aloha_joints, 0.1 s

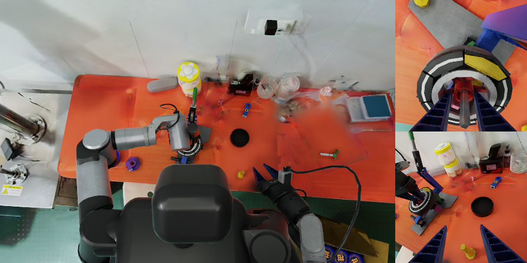R joints 58 -32 -23 -139 67 -36 32, 225 -280 214, 82 41 -39, 31 -90 -30, 50. L joints -73 33 -71 -98 61 81 -7, 361 9 101, 19 -6 -98, 24 -96 10, 35. Camera 41 -34 1244, 31 0 -95, -1 -100 0
[-1.280, 0.583, -1.241, -1.705, 1.066, 1.407, -0.117, 0.34, 1.018, -0.566, -0.404, -2.419, 1.174, -0.621, 0.551, 0.49]

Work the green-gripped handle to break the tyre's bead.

[-1.313, 0.621, -1.192, -1.771, 1.125, 1.455, -0.146, 0.33, 1.018, -0.566, -0.404, -2.419, 1.174, -0.621, 0.551, 0.49]
